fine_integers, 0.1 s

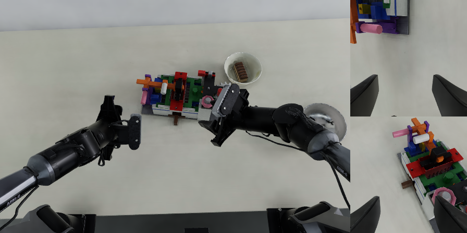R 271 -83 174, 40 66 -64, 85 -52 -1, 60. L 266 167 148, 57 -9 -82, -81 12 -58, 60. Camera -17 -1 830, 40 1 -92, -2 -100 -2
27133,-8315,17443,-21950,-12218,-10259,5974,26631,16706,14764,-17425,20234,-6448,6043

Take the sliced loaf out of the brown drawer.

done
